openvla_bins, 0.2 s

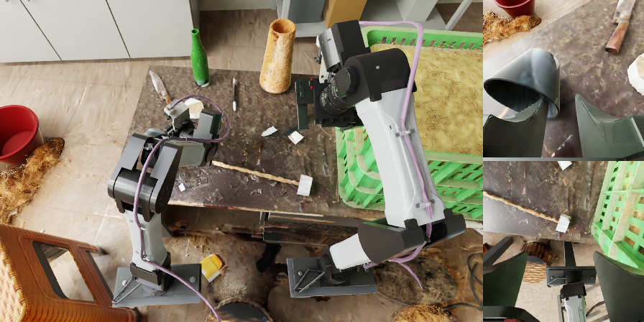R 180 -79 666, -1 3 100, 100 -5 1, 87. L -221 -80 952, -74 -36 56, 64 -64 43, 35. Camera 850, 0 -48 -88

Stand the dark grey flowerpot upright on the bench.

128 128 128 128 128 128 255 128 128 128 128 128 127 99
